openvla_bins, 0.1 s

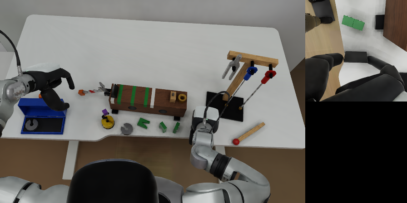R 157 105 907, -6 46 88, 13 -87 47, 43, tips -10 80 195, -13 141 197, -17 98 120, -37 101 116, -58 102 120. L -269 -20 779, 30 47 83, 10 -88 47, 55, tips -6 69 202, -4 138 207, 5 92 125, 26 97 121, 46 100 126. Camera 868, 5 -45 -89

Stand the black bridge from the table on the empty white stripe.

135 122 118 128 128 128 72 128 128 128 128 128 128 128 128 128 128 128 128 128 128 128 128 128 128 128 128 128 153 128 128 128 128 128 128 128 128 128 128 128 128 128 128 128
